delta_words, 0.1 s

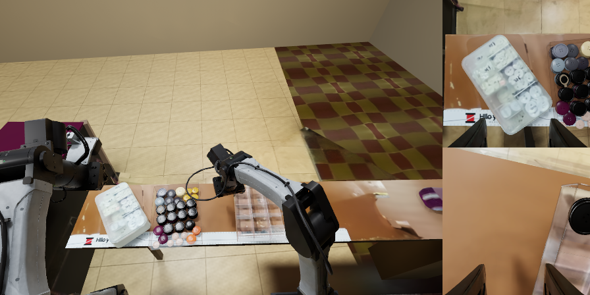R 27 733 413, -7 97 22, 97 1 25, 42. L -337 511 322, -2 89 46, 100 1 3, 43. Camera 815, 1 76 65, 100 -1 0

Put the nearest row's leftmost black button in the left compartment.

R left 70 up 14 near 40 tipaway 1 ccw 14 open 1 L right 0 tipaway 0 close 1
